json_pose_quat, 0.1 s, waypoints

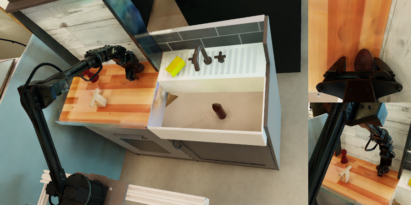R 433 17 115, 20 3 -98, 96 18 20, 55. Camera 21 -500 792, 34 49 -80, 23 -87 -43
{"arm": {"position": [0.433, 0.017, 0.115], "rotation": [0.065, 0.636, 0.765, 0.076], "gripper": 0.055}}

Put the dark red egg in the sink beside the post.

{"arm": {"rotation": [0.066, 0.639, 0.763, 0.074], "gripper": 0.000}}
